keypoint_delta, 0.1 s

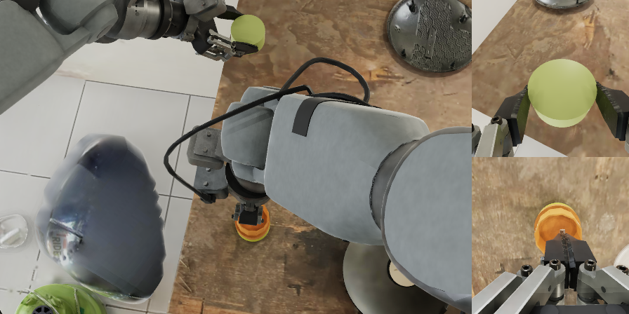R 21 880 223, 0 100 0, 15 0 99, 4. L 19 853 508, 74 64 21, 28 0 -96, 55. Camera 960, 0 94 33, 100 0 0

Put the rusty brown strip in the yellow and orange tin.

R500500497501500503500500495 L500500500496500512503500489
